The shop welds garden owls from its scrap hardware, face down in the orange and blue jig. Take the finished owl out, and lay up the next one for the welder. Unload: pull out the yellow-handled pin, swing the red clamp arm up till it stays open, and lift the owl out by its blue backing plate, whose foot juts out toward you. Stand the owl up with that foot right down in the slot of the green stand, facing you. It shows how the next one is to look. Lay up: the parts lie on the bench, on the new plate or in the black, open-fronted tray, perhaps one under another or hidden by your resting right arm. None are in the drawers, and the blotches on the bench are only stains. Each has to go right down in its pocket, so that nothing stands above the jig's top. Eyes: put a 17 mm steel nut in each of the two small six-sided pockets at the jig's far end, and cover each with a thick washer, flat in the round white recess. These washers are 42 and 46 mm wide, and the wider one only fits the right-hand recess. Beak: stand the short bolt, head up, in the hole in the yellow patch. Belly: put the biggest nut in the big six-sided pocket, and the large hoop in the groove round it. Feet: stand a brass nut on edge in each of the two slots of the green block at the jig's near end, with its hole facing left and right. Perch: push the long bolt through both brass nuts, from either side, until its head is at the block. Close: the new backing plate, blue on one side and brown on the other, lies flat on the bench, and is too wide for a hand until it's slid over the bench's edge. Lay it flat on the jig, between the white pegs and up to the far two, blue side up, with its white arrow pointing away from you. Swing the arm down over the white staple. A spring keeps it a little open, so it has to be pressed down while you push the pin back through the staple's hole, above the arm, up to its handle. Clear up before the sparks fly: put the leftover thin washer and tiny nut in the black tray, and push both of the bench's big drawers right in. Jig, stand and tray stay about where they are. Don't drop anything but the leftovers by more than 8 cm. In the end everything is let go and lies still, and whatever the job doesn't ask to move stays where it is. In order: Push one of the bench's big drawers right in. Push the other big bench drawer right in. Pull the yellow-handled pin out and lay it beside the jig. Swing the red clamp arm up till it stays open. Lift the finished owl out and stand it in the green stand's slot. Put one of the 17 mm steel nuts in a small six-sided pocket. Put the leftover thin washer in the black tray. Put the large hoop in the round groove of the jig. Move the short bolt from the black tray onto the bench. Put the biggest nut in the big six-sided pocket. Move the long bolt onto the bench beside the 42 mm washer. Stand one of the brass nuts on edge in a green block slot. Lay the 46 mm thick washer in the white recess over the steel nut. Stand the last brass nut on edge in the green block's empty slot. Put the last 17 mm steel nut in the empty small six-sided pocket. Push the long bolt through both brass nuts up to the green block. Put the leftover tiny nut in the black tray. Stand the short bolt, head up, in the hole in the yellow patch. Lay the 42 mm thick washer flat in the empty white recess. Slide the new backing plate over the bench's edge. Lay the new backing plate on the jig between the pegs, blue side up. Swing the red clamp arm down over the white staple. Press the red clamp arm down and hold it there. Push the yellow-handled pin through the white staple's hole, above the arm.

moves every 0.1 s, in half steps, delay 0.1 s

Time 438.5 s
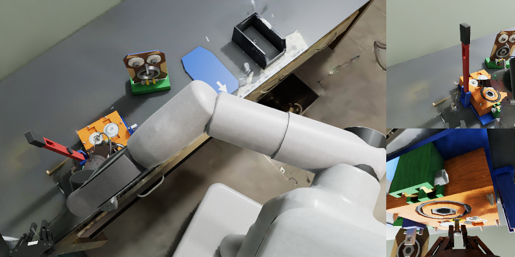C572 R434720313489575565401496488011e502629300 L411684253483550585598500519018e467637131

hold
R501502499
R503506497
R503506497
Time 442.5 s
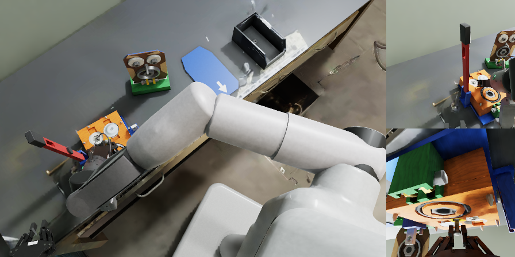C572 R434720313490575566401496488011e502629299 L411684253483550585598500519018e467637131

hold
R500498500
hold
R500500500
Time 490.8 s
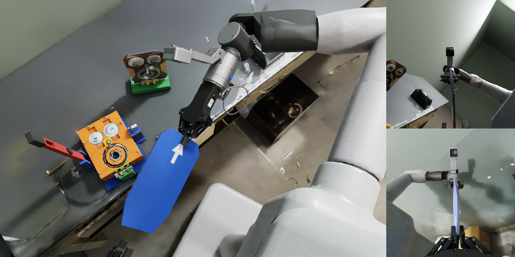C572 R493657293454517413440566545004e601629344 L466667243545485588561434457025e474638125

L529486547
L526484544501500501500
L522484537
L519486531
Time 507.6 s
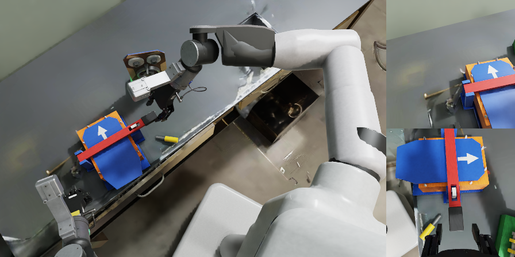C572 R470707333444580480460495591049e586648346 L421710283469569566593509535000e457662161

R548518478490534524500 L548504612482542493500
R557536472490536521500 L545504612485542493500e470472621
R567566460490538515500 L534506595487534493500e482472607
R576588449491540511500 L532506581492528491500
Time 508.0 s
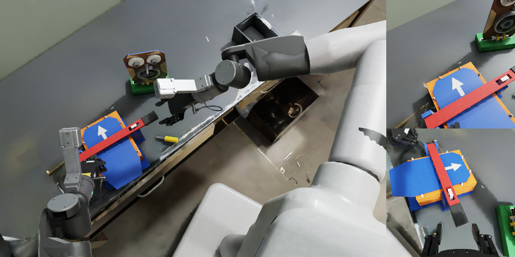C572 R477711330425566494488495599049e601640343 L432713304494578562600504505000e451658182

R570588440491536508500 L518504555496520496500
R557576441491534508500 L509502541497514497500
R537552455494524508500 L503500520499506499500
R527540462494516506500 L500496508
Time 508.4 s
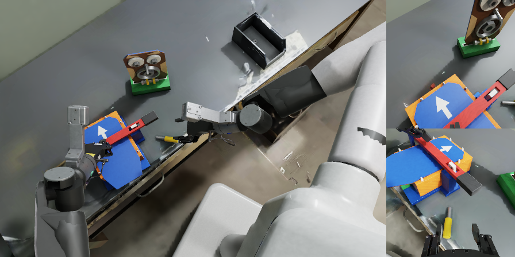C572 R488725321421560511513498599049e603641341 L435714313504579561600500494000e450654193

R513518482497508503500e510532487 L499496501
R506508489e510518490 L500496503
R501502496 L499496501
R501502496
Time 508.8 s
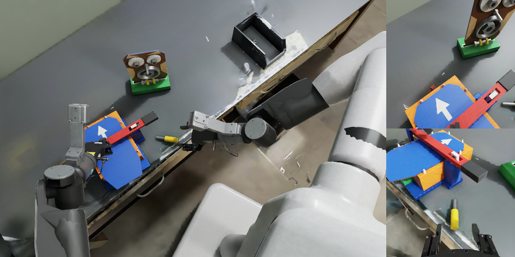C572 R490727319420559514517500599049e604646340 L435714313503579561600500494000e450654194

hold
hold
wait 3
R483518503500502500481 L501510501
R466536505500504500481 L501522501
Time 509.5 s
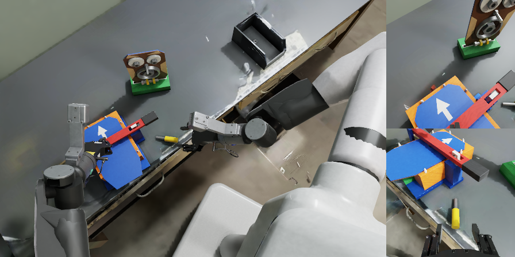C572 R489728318420559513516500599043e604649339 L435714313503579561600501494000e450654194

R462540507500504500487 L501526501
R465536507 L501526499
R472530505 L501522499
R477526505 L503522497
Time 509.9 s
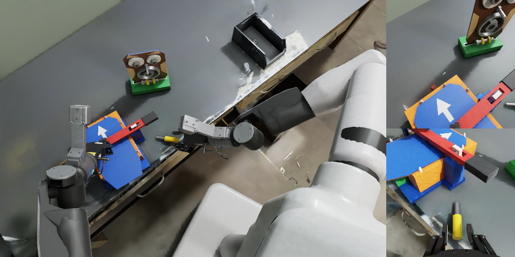C572 R482735320421559515518500598031e602659336 L434718313503579561600501495000e451655195

R487516504 L503522497
R496508504 L504522496
L506522494
L506518494
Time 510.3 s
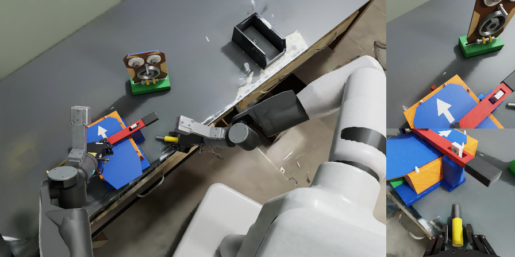C572 R480737320420559515518500598031e601662335 L434719314503578562600501494000e451656195

L506516494
L506516494
L504516493
L504516493
L506516494
L506516494
R500500500500502500469 L504520493
R500500500500502500469 L504524493
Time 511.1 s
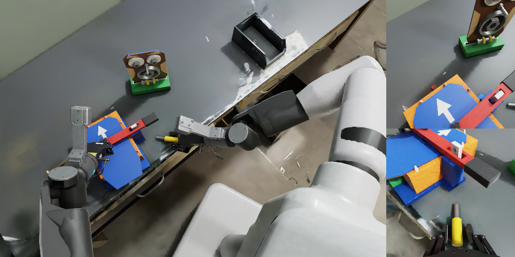C572 R480738320421559515518500598019e601662335 L434719314503578562600501494000e451656195

R501500499500500500482 L504522493
R501500499500500500485 L504520493
R501480499500500500485 L506520492
R501460499500500500485 L506520492
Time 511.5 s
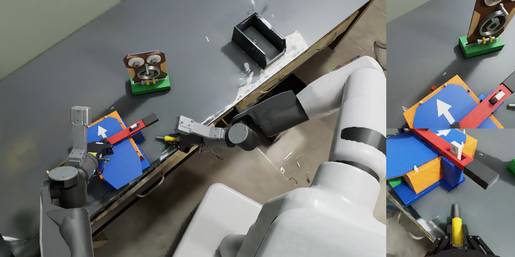C572 R481737320421559515519500598015e601662335 L434719314503578562600501494000e451656195

R496440496489514508490 L506520492
R492432491477528514490 L506520492
R485442473469538522490 L506520492
R474450461463544531490 L506520492
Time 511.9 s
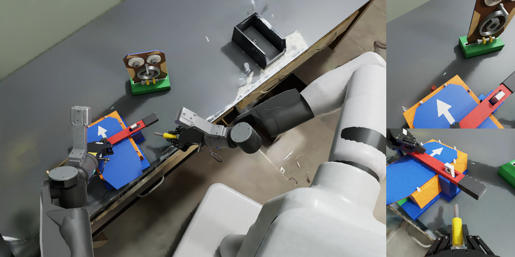C572 R479724319419554522535515592015e601664333 L434719314503578562600501494000e451656195

R461454449463546536490 L506520492
R448448450470546541490e481628395 L506520492
R448450453468548539490e468626378 L506520492
R457458467463552536490 L506520492
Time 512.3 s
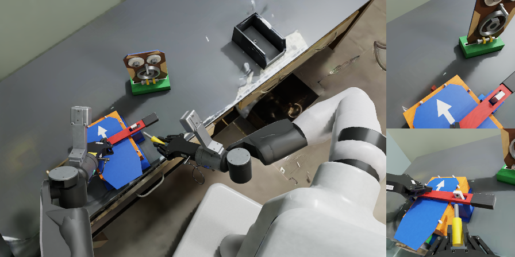C572 R470714311417537541555546570015e598682318 L434719314503578562600501494000e451656195

R464472477464546529490 L506520492
R472488486464540524490 L506520492
R480514497476528515490 L506520492
R486534508486516508490e488520442 L506520492
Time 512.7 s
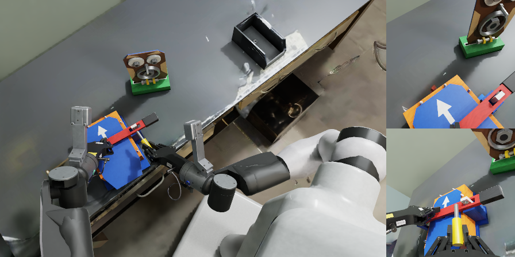C572 R464711307424534555560569540015e590696300 L434719314503578562600501494000e451656195

R491542514494508503490e500510463 L506520492
R498544513 L506520492
R499524507 L506520492
R500508506 L506520492
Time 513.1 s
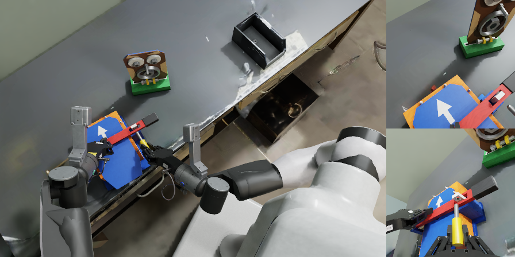C572 R463718309425535557561571537015e589698294 L434719314503578562600501494000e451656195

L506520492
L506520492
L506520492
L506520492
L506520492
L506520492
L506520492
R499500501 L506520492
R496500504500500497490 L506520492
R496498507 L506520492
R494498508 L506520492
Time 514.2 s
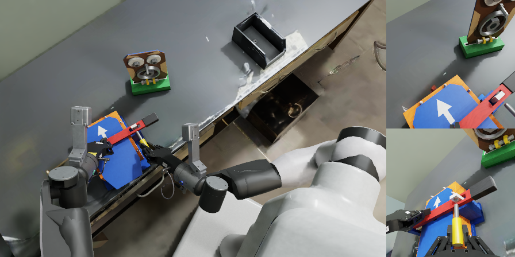C572 R462718310426535557561570536015e588698294 L434719314503578562600501494000e451656195

R496500507 L506520492
R496500507 L506520492
R496500507 L506520492
R496500510 L506520492
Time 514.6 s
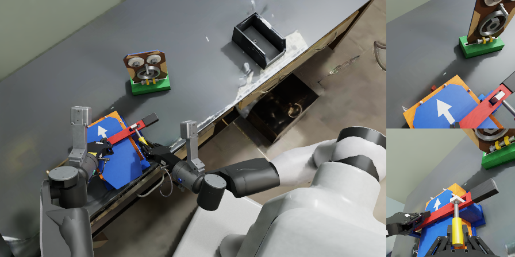C572 R461718312426535557561570536015e587698295 L434719314503578562600501494000e451656195

R496500510 L506520492
R497500508 L506520492
R496500507 L506520492
R494502508 L506520492
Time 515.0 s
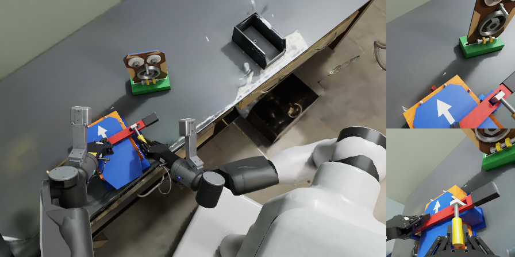C572 R461718313426535557561570536015e587698296 L434719314503578562600501494000e451656195

R494500511 L506520492
R497500508 L506520492
R497500506 L506520492
R496500507 L506520492
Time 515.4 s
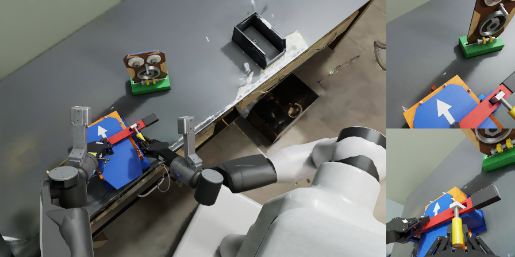C572 R460718315426535557561570536015e586698296 L434719314503578562600501494000e451656195

R494500508 L506520492
R496500510 L506520492
R496500510 L506520492
R496500510 L506520492
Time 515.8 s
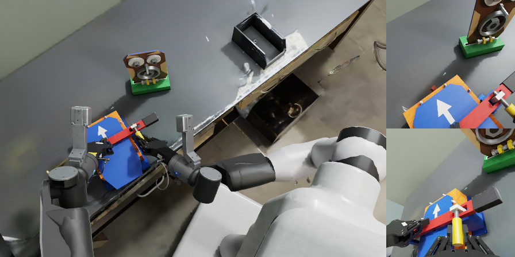C572 R459718316426535557561570536015e585698297 L434719314503578562600501494000e451656195

R494500508 L506520492
R496500507 L506520492
R499500504 L506520492
L506520492
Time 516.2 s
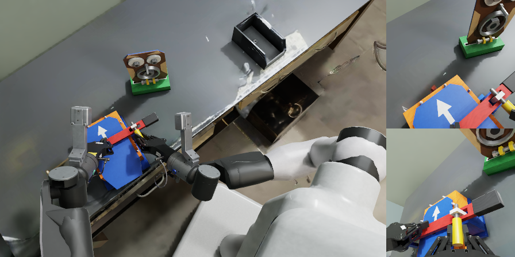C572 R458718317426535557561570536015e585698297 L434719314503578562600501494000e451656195

L506520492
L506520492
L506520492
L506520492
L506520492
L506520492
R500500500500500500514 L506502492
R500500500500500500509 L506482492
R500500500500500500507 L497462475
L486446460
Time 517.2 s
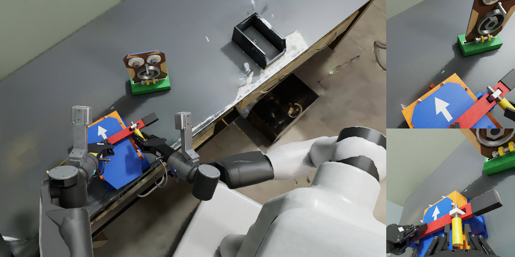C572 R458718318426535557561570536024e585698297 L435716312503580561600500494000e450654192

R513492487 L474444436
R526486478 L473450420
R539468457 L471460425
R547452443 L477466436
